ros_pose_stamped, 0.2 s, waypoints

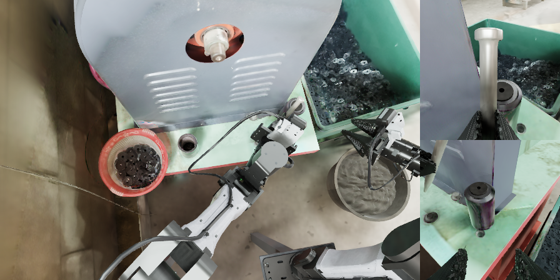R 324 -390 147, 72 56 -41, 61 -79 -1, 39. L 379 -232 143, 74 -63 -25, -67 -74 -11, 12. Camera 185 -2 801, 25 -4 -97, -17 -99 0
right_pose: {position: {x: 0.3244, y: -0.3898, z: 0.1474}, orientation: {x: -0.795, y: -0.270, z: -0.513, w: 0.180}}
right_gripper: {position: 0.0391}
left_pose: {position: {x: 0.3787, y: -0.2321, z: 0.1430}, orientation: {x: 0.726, y: -0.317, z: 0.584, w: 0.176}}
left_gripper: {position: 0.0115}

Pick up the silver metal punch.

right_pose: {position: {x: 0.3249, y: -0.3893, z: 0.1470}, orientation: {x: -0.795, y: -0.271, z: -0.513, w: 0.179}}
right_gripper: {position: 0.0390}
left_pose: {position: {x: 0.3640, y: -0.1992, z: 0.1530}, orientation: {x: 0.777, y: -0.331, z: 0.517, w: 0.138}}
left_gripper: {position: 0.0000}
